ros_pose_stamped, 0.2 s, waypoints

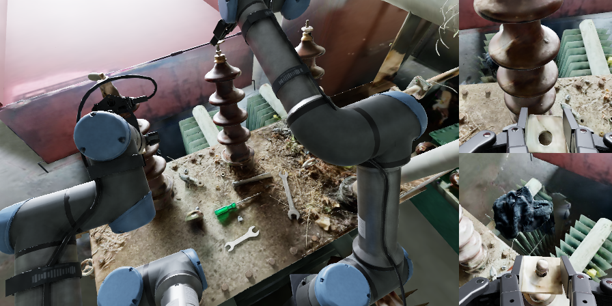R 698 32 507, 12 59 -79, 89 -43 -18, 39. L 324 251 403, 60 22 -77, 34 -94 0, 36. Camera -112 -13 903, 63 1 -78, -1 -100 -2
right_pose: {position: {x: 0.6976, y: 0.0324, z: 0.5071}, orientation: {x: -0.817, y: -0.480, z: -0.215, w: 0.237}}
right_gripper: {position: 0.0387}
left_pose: {position: {x: 0.3239, y: 0.2509, z: 0.4028}, orientation: {x: -0.927, y: -0.160, z: -0.334, w: 0.060}}
left_gripper: {position: 0.0360}

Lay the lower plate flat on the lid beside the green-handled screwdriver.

right_pose: {position: {x: 0.6999, y: 0.0335, z: 0.5133}, orientation: {x: -0.821, y: -0.474, z: -0.216, w: 0.233}}
right_gripper: {position: 0.0000}
left_pose: {position: {x: 0.3240, y: 0.2509, z: 0.4027}, orientation: {x: -0.927, y: -0.159, z: -0.335, w: 0.060}}
left_gripper: {position: 0.0000}
